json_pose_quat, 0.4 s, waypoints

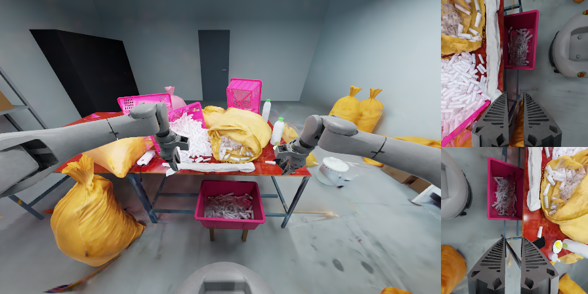R 578 -311 162, 37 0 -93, 93 0 37, 42. L 593 255 176, 26 0 -97, -97 0 -26, 42. Base. Camera 47 24 659, 83 0 -55, 0 -100 0
{"right": {"position": [0.578, -0.311, 0.162], "rotation": [0.134, 0.693, 0.696, 0.131], "gripper": 0.042}, "left": {"position": [0.593, 0.255, 0.176], "rotation": [0.093, -0.700, 0.702, -0.091], "gripper": 0.042}, "base": [0.000, 0.000, 0.000]}

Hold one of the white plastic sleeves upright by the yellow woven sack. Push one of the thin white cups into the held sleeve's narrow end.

{"right": {"position": [0.577, -0.310, 0.162], "rotation": [0.134, 0.694, 0.696, 0.130]}, "left": {"position": [0.594, 0.255, 0.176], "rotation": [0.094, -0.701, 0.701, -0.091]}, "base": [0.020, 0.003, 0.007]}
